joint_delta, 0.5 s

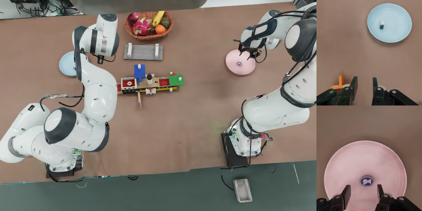R joints -6 8 -7 -143 2 152 28, 465 -627 86, 0 0 -100, -65 -76 0, 48. L joints 62 -64 -88 -121 -42 104 -89, 430 274 210, 4 37 -93, 100 -7 1, 27. Camera -203 -15 1121, 34 -2 -94, -8 -100 -1

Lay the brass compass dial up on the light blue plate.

L433533515473429488447499
